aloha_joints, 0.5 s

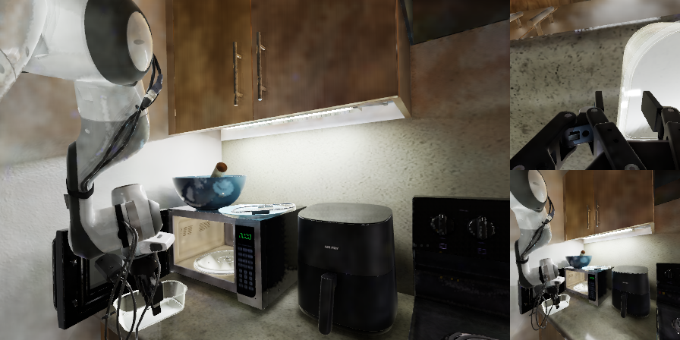R joints 8 27 16 -124 -35 154 77, 537 234 52, 16 -7 -98, 40 91 1, 42. Camera 6 -293 425, 93 37 0, 37 -93 -2
[0.133, 0.472, 0.277, -2.163, -0.611, 2.691, 1.352, 0.47]

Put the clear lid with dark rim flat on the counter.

[-0.006, 0.256, 0.376, -2.268, -0.393, 2.622, 1.095, 0.47]
